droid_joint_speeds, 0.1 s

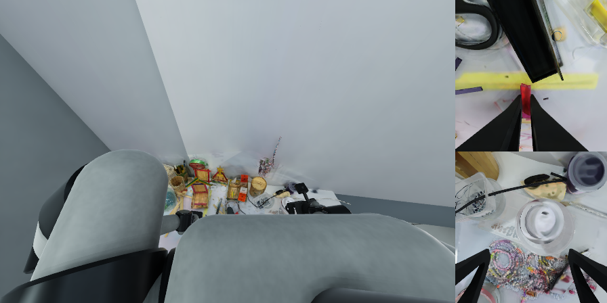R joints 51 37 23 -147 19 63 -13, 304 -278 145, 44 8 -89, 17 -98 0, 89. L joints -7 56 -67 -99 -31 34 -33, 247 224 12, -1 0 -100, -99 12 1, 9. Torso joints 411. Base. Camera 65 59 788, 69 0 -72, 0 -100 0

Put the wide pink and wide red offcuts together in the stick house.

[0.00, 0.00, 0.00, 0.00, 0.00, 0.00, 0.00, 0.01, -0.02, 0.03, -0.03, -0.04, 0.00, 0.01, -0.02, 0.93, 0.000, 0.000, 0.000, 0.00]
